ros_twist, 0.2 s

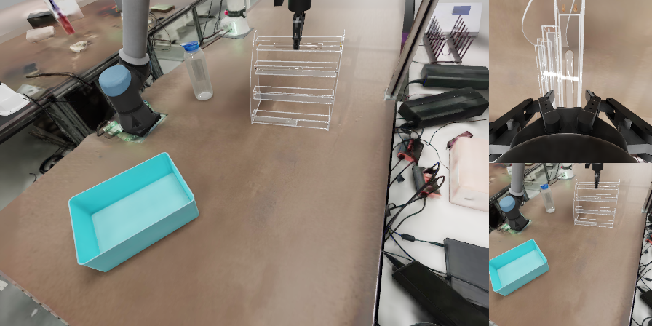R 606 352 264, 1 0 -100, -17 99 0, 66. Camera 840 -540 661, -34 56 -76, 91 41 -11

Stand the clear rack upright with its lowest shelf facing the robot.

twist: {linear: {x: 0.002, y: 0.001, z: -0.005}, angular: {x: 0.00, y: 0.00, z: 0.00}}
gripper: {position: 0.062}
